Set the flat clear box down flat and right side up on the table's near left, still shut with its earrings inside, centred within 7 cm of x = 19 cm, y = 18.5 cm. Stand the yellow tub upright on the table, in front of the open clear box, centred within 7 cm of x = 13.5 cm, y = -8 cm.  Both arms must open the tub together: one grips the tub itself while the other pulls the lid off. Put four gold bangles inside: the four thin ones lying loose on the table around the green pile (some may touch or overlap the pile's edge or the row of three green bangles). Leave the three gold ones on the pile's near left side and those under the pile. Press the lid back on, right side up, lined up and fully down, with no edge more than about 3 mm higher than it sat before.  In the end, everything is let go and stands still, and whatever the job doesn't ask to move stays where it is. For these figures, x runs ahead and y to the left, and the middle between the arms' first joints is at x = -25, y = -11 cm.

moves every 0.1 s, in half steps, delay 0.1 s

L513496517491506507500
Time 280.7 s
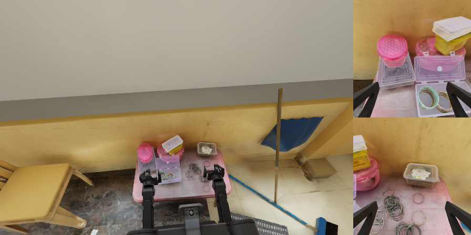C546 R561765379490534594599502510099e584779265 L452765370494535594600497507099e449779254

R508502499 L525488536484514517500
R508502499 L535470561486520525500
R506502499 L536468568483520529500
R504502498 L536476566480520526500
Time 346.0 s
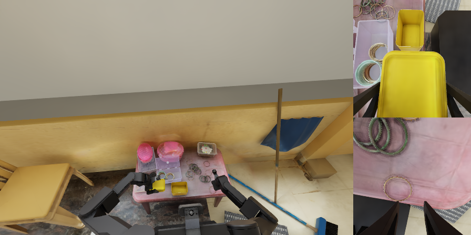C546 R576811358498600508597500526036e627750296 L464782350557582506510500401089e389716296

R501512492e507486513
R506504497
R504500502
hold
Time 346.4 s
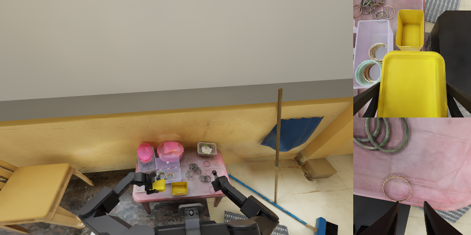C546 R576813357497600507596501527036e628748297 L464782350557582506510500401089e389716296

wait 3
R500516502
R500530502
R502540500
R493544493
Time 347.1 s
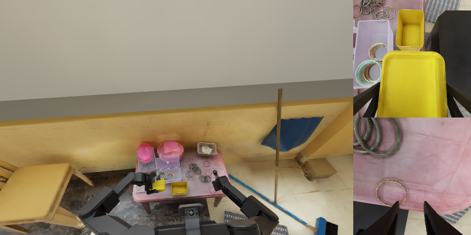C546 R578816358498600509597499525036e628748298 L464782350557582506510500401089e389716296

R491536489e491504509
R493528485e495498510
R497516492
R500510500
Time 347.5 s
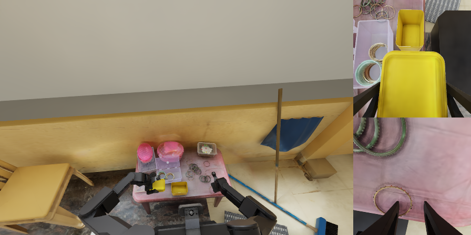C546 R576821357497600507596501526036e626749299 L464782350557582506510500401089e389716296

R498508498
R498508496
R500508496498498498495
R500508496498500498495
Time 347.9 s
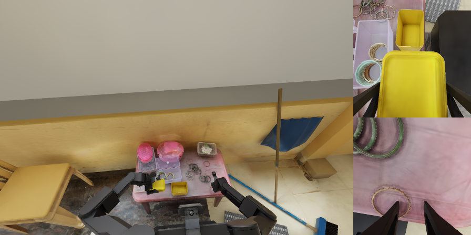C546 R576821358497600508597500526035e626749299 L464782350557582506510500401089e389716296

R500508496498500500495
R497508494498498500495
R499508494498500500495
R497506494498500500495
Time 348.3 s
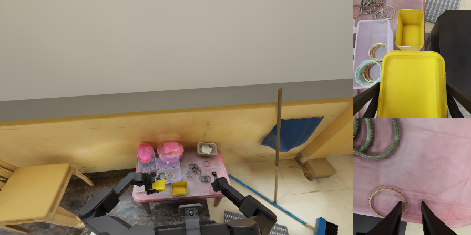C546 R577821358498600508597500525027e626749299 L464782350557582506510500401089e389716296

R495506493498500500495
R495506493498498500495
R493506493498498502495
R491506491498498502495
